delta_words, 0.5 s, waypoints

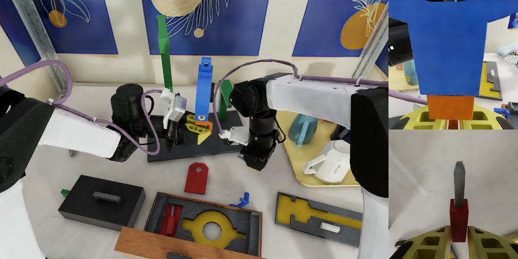R 167 543 399, 11 99 -2, 52 -4 85, 12. L 24 416 405, 100 5 -6, -7 6 -100, 8. Camera 606, -1 71 70, 100 1 0

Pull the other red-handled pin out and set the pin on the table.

R right 3 down 22 near 18 tipnear 5 cw 2 tipright 3 close 12 L right 0 tipaway 0 close 8
